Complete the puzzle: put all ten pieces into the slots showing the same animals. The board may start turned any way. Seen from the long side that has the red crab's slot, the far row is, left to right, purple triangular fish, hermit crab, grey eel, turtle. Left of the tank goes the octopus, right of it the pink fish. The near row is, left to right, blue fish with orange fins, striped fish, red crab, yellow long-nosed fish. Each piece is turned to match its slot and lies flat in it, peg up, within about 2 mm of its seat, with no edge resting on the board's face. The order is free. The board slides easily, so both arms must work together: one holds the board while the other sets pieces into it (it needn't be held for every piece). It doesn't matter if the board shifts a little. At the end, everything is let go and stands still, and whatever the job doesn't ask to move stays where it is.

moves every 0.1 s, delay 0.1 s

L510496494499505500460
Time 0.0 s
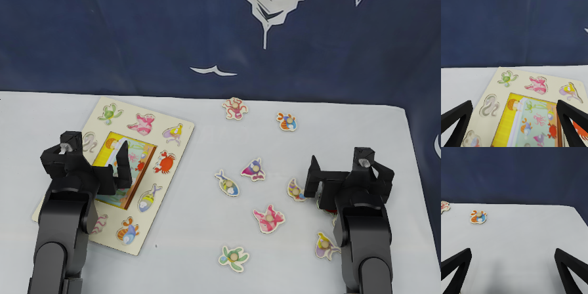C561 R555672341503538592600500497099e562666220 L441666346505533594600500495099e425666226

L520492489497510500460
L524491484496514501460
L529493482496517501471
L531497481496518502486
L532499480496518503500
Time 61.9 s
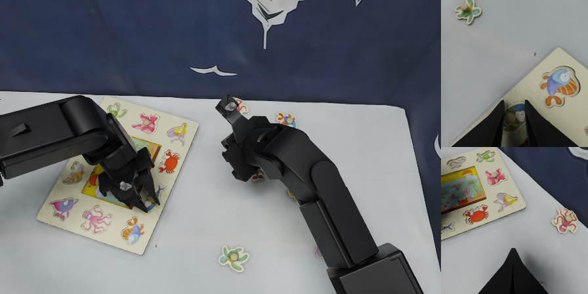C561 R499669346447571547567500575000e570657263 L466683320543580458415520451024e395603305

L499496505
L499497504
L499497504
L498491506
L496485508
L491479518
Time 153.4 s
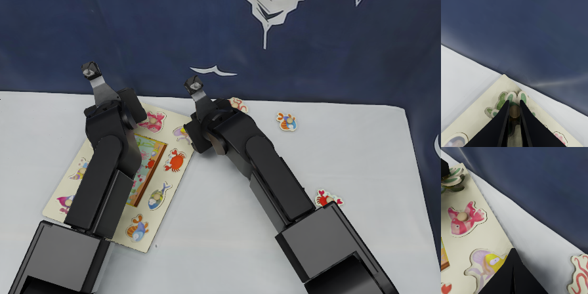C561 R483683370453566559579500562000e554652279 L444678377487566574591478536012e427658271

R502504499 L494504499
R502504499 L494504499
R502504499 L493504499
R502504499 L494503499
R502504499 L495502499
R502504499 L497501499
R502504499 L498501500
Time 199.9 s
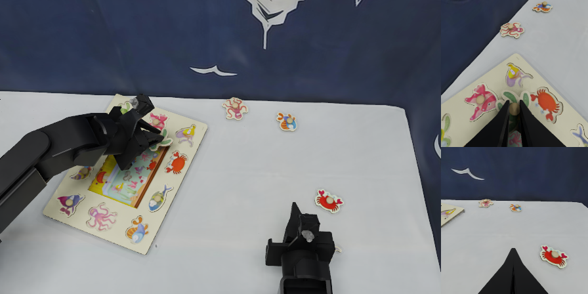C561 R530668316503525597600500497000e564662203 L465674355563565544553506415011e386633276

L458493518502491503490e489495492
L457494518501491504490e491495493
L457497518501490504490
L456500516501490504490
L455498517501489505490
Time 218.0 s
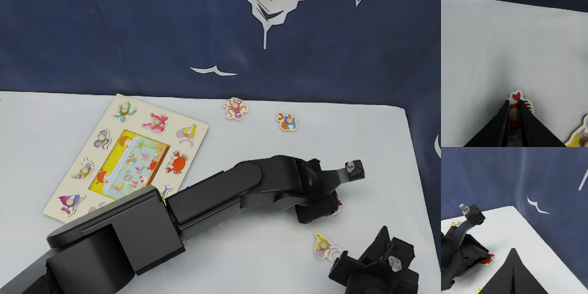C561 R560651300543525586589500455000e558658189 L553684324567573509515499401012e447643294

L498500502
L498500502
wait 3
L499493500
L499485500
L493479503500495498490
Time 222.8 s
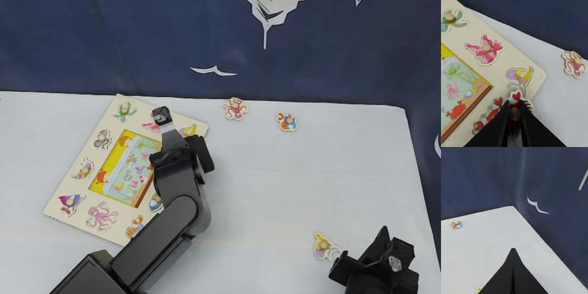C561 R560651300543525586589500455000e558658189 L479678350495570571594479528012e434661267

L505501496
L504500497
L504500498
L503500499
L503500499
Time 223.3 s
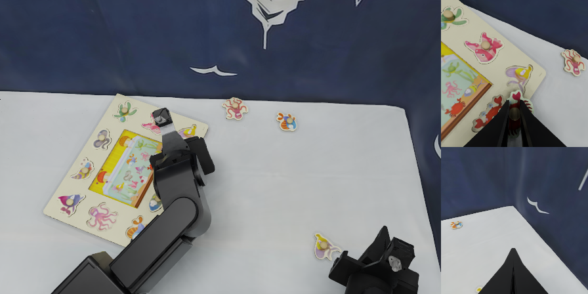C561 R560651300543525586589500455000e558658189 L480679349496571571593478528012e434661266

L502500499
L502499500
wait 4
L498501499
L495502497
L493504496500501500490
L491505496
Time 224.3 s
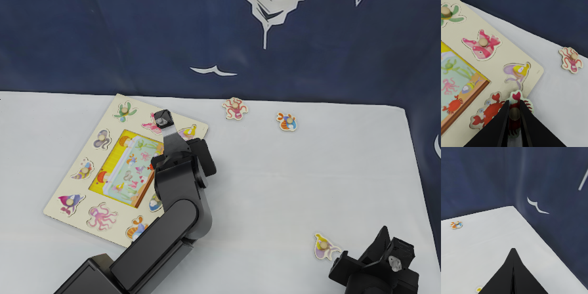C561 R560651300543525586589500455000e558658189 L481679349498571571594476526012e434662265

L485504498
L486503499500499500490
L489502500
L490501501
L491501501
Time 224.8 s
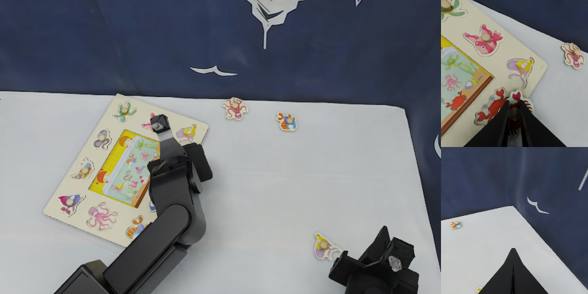C561 R560651300543525586589500455000e558658189 L480680347500571571594475525012e432662263

L491501502
L491501502
L491501501
L494501501
L497500501
hold
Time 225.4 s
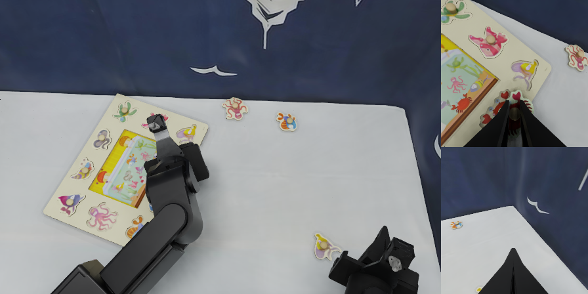C561 R560651300543525586589500455000e558658189 L478680348498571571594476526012e431662263

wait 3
L497502499
L495503499
L495503498
L496503498
L497502498
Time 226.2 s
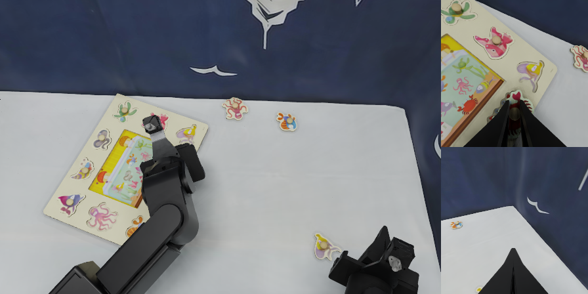C561 R560651300543525586589500455000e558658189 L476681348498571571594476526012e430662262

L496503498
L496503498
L497502498
L497502498
L498502498
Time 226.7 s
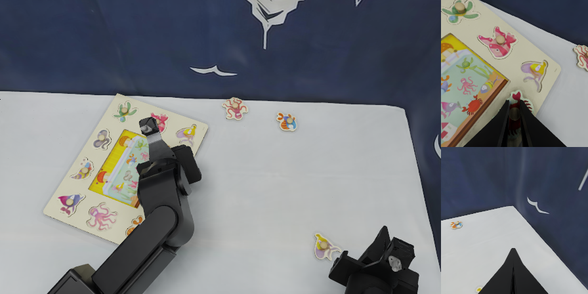C561 R560651300543525586589500455000e558658189 L474682347498570571594476526012e428662261

L498502498
L499502499
L499502499
L499502499
L499502499
L499502499
hold
L499502499
L500502499
hold
L500501499500500500514
L500501499500500500514
L500501500500500500512
L501497502
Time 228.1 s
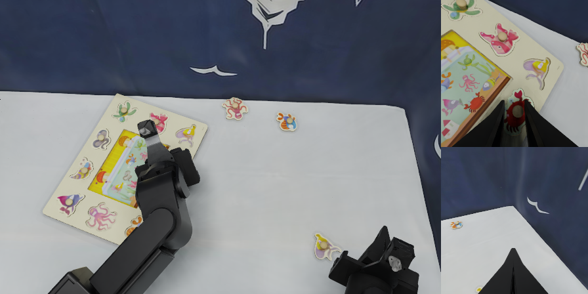C561 R560651300543525586589500455000e558658189 L474683346498571571594476526024e428663260

L501497503
L502497503
L502497502
L503492498
L504485494
L509475483
L515470472503502500500
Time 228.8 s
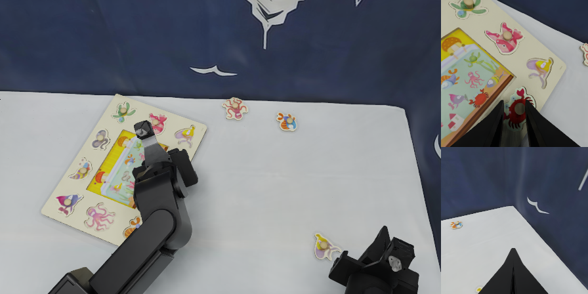C561 R560651300543525586589500455000e558658189 L472681344496572569593477529025e428663260

L514480479503503499500
L510493490501503499500
L503502495
L503501497
L503501497
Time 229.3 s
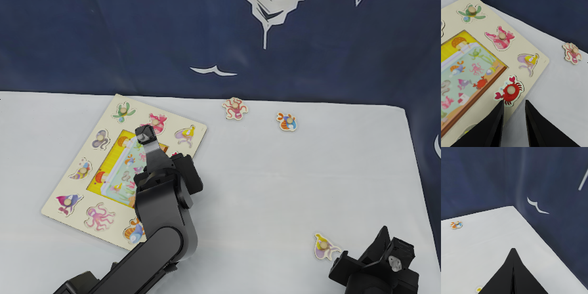C561 R560651300543525586589500455000e558658189 L475674339497571571593475528025e428663260

L502501497
L501501498
hold
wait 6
R503488506 L509494492501505501510
R506475511 L518488484501510502510
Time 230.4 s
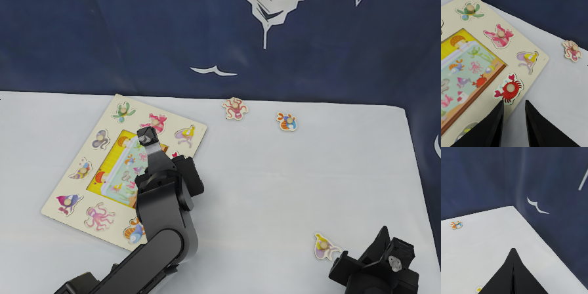C561 R561651300543527586589499455000e558658190 L476674338498570571594477526027e427663260

R511461521504500500500 L522490481500513502505
R513460525505500499500 L520493483501513502500
R515463525504500498500 L518496484501512503500
R511475516503500498500 L511498489500507501500
R511475516503501498500 L512498490501508501500
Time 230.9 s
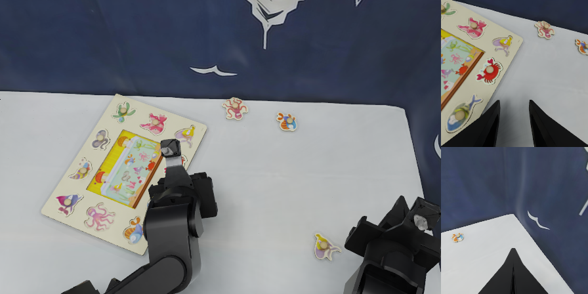C561 R565637310543526586589502455000e561663206 L486670329510570571598481505034e424662259

R512476520 L516498488501511502500
R516464528504500498500 L519499483500512502500
R513472519504500497500 L514499488500508501500
R512477517503500498500 L515498488501508501500
R512477521 L518499485501511502500
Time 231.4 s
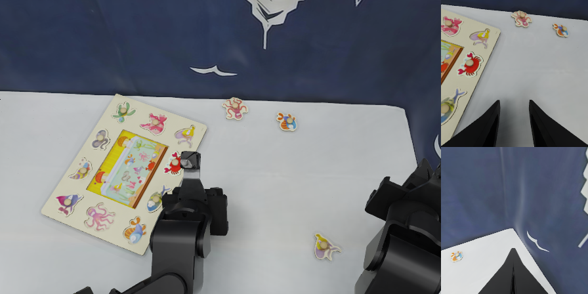C561 R570628318543528586589501455000e566665223 L494669322519569570598484488034e423662259

R517467528503501498500 L521498482501513502500
R512479519 L512499489501507501500e501502495
R511487517 L516499487501509501500e502502495
R511488519e516492528 L525499481501513502500
R513482519 L523497484502511501500
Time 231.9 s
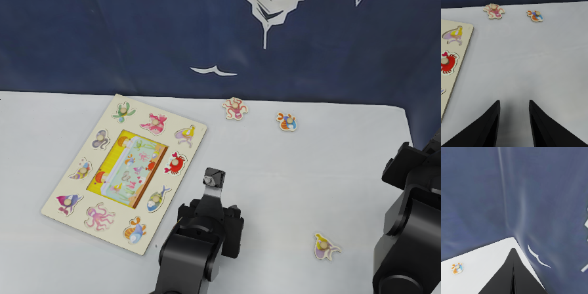C561 R574619326543527586589502455000e569664235 L501669315529569567595489470034e423662258

R509489510 L523497484502512500500
R504501503 L528496482503515501500
R503502502 L523497484502512501500
R503501502 L523497486502512501500
R503501502 L529496485503516501500
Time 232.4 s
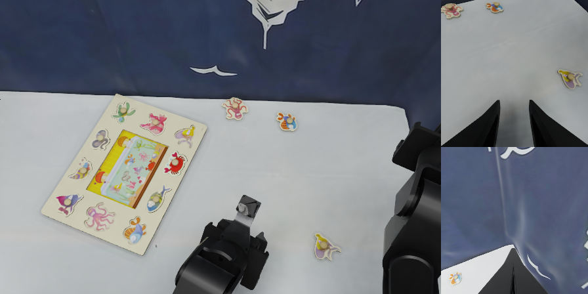C561 R576615329543524587589502455000e573662241 L512670305541568561586493450034e424662259

R503501502 L523496489502512500500
R502500502 L522497491503511500500
R502500501 L530498487504516500500
L523498491503512500500
Re494502500 L522503499502507501500e513500506
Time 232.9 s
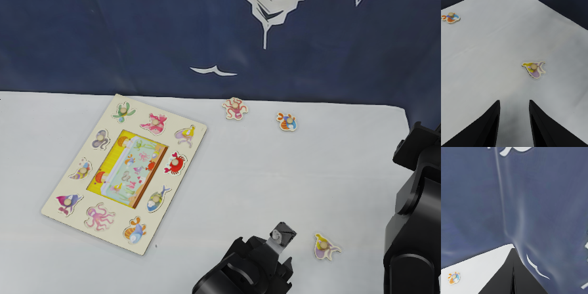C561 R576616330544525586589501455000e573662241 L524669296555565552571497429034e426661262

Re493502500 L525508500502507501500e516501506
L526509500501507500500
R497501501 L517508501500505501500
R496501501 L511507509
R497500500 L512506510
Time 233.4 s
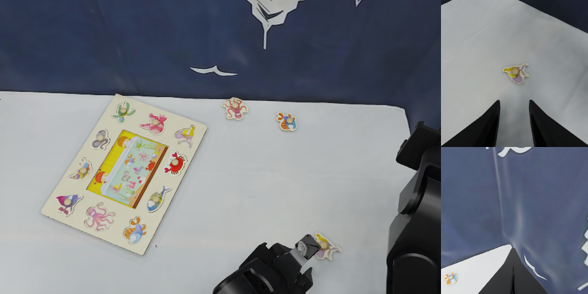C561 R577615330544525586589500454000e573662241 L532672294560564547562499422034e430662264

L511507511
L509506511
L507503510
L507502510
L508502510
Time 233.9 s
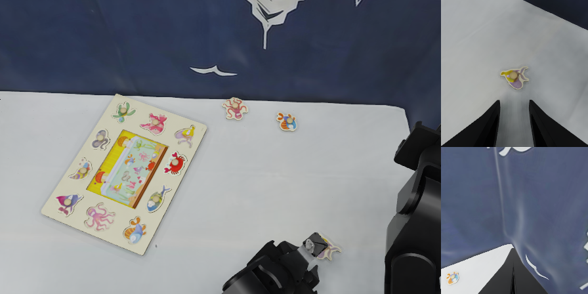C561 R577616330544525586589501455000e572663241 L535676295560564547562499422034e432662265

L507503511
L507503511
L506501509
Re495502500 L504499508
Re495502500 L503497507
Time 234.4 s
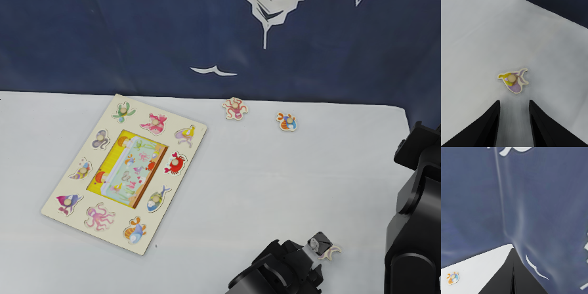C561 R577616330544526586589500455000e572663241 L537678296560565547562499421034e434662265

L503497507
L503497507
L503497507
L503498506
L501499504
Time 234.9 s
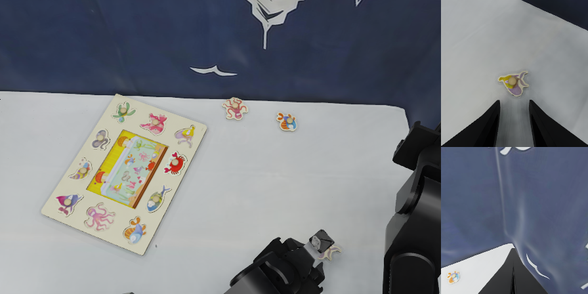C561 R576616330544526586589501455000e571663241 L538677297561564547562499421034e434661266

L500500503
L499500502
hold
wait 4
L508504507
L513508512
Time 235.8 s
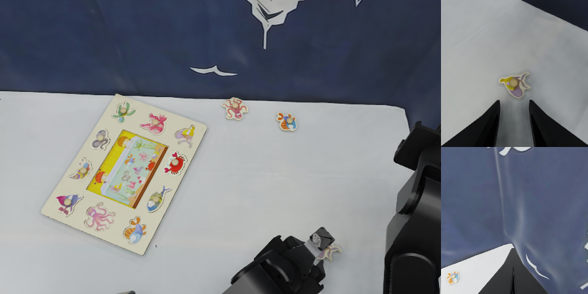C561 R577616330544526586589501455000e571663241 L539678298561564547562499421034e436661267

L514508515
L508506508
L506507506
L507507505
L506507506
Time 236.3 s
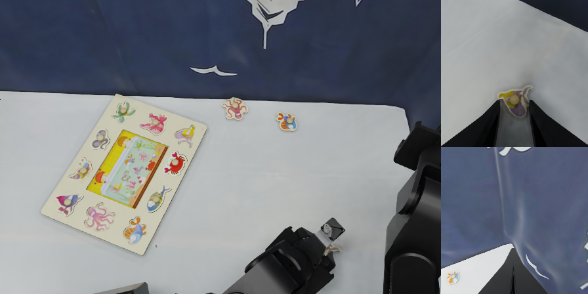C561 R577616330544526586589501455000e571663241 L544680302561564547562499421034e440660269

L505505505
L503503502
L503504502
L504505502
L503505502
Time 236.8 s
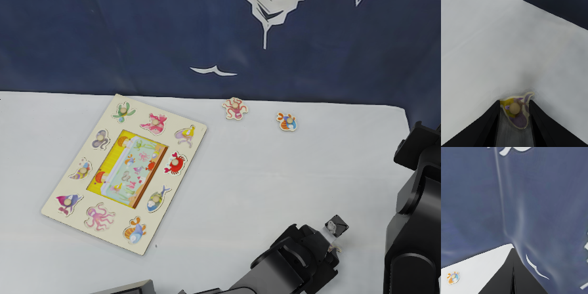C561 R577616330544526586589501455000e571663241 L546683304561564547562499421034e442660270

L501504500
L501503499
L500503499
L500502498
L500501498500500500466
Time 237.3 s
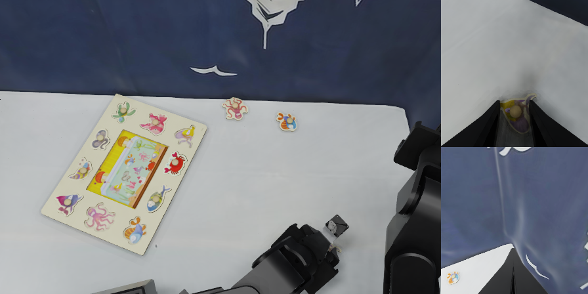C561 R577616330544526586589501455000e571663241 L546684305560564547562500422034e442660270

L500501498500500500466
L500501498500500500481
L500501498500500501489
L500501498500500501489
L501501498500500500489
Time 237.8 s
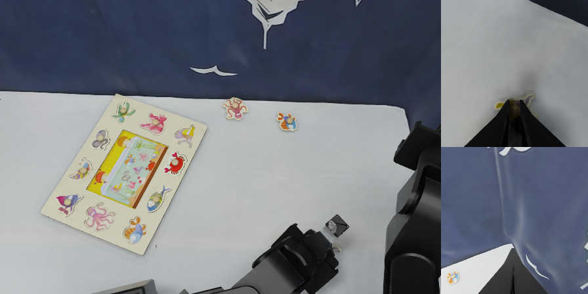C561 R577616330544526586589501455000e571663241 L546684305560564547562499422011e442660270

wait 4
L500493499
L500484499
L491477505500506499490
L482471511501512498490
L466476525503514499490
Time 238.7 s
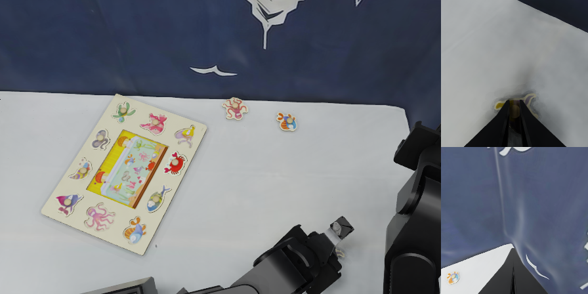C561 R577616330544526586589501455000e571663241 L546680302563566541556498417011e440659272

L460484530503515499490
L473490520502508500490
L474491519502508500490
L476489513501516498490
L470493522503508501490
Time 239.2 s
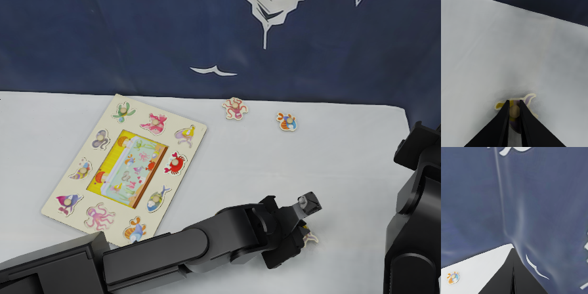C561 R577616330544526586589501455000e571663241 L533675309575564520528497404011e422649284

L467495528502506502490
L472496517500514499490
L471498522502509501490
L465503528502507504490
L468500518500514501490
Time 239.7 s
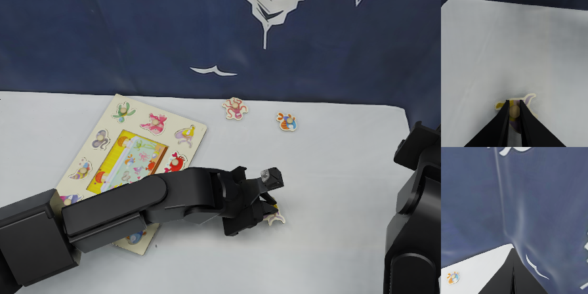C561 R577616330544526586589501455000e571663241 L521674316578563506509499400011e410637292

L472499522501508502490
L466504527501507503490e486478510
L468503515499515501490e490478512
L472503520499507502490
L468501529501506502490
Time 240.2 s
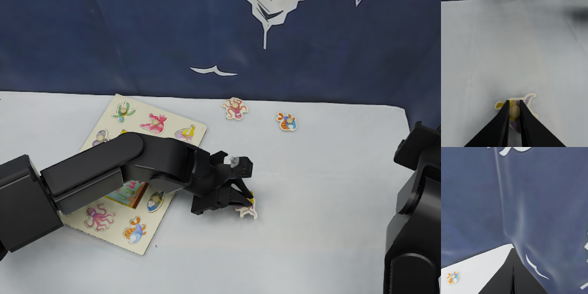C561 R577616330544526586589501455000e571663241 L510674322577563489487499401011e405628298

L467501520500514500490
L473506522501507503490
L475508523501505503490
L473512513500513501490
L481509516499506502490
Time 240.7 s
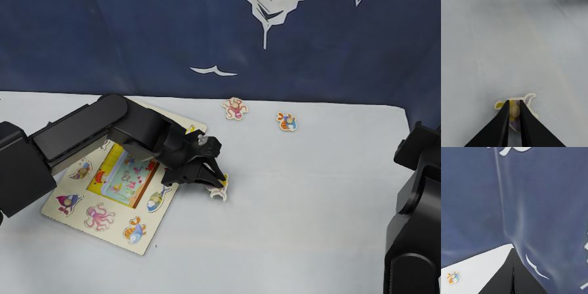C561 R577616330544526586589501455000e571663241 L497676329573563473466500406011e405620303

L495508514
L502514502
L502517499
L500514496
L498510496
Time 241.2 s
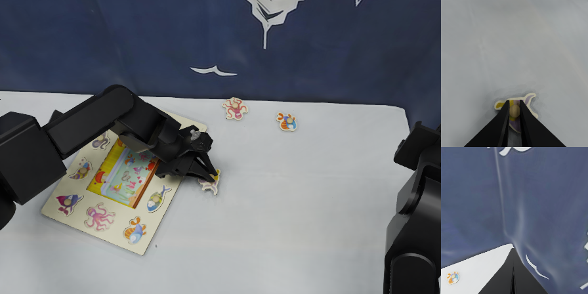C561 R577616330544526586589501455000e571663241 L494682334572564472464501407011e409619306

L499505497
L500503497500500500515
L501502497500501500515
L501502495499501500512
L501502495
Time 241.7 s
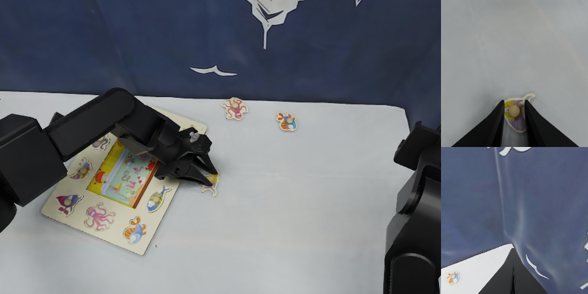C561 R577616330544526586589501455000e571663241 L494683334572564473464501407024e410619306

L501501496
L501500497
hold
L499492500
L497485501
